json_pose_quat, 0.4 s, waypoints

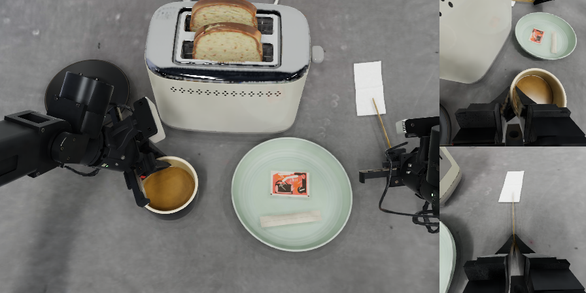R 329 -281 14, 66 8 -74, 12 -99 0, 1. L 297 109 54, 21 -58 -79, -93 -36 1, 10. Camera -4 1 703, 45 2 -89, 2 -100 -1
{"right": {"position": [0.329, -0.281, 0.014], "rotation": [0.020, -0.932, -0.056, -0.357], "gripper": 0.001}, "left": {"position": [0.297, 0.109, 0.054], "rotation": [0.188, 0.781, -0.534, 0.264], "gripper": 0.010}}

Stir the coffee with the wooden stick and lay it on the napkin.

{"right": {"position": [0.330, -0.282, 0.015], "rotation": [0.019, -0.930, -0.056, -0.362], "gripper": 0.024}, "left": {"gripper": 0.000}}
